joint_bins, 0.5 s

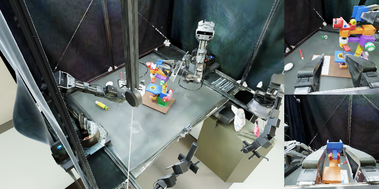R joints 33 19 14 -99 105 123, -34 -40 313, 87 42 26, 44 -90 -2, 35. L joints -26 -18 51 100 52 -123, 4 91 243, 44 -87 -22, -89 -45 1, 44. Camera -682 661 1017, 54 -46 -71, -66 -75 0

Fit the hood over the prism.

128 126 131 124 126 125 0 128 128 128 128 128 128 191
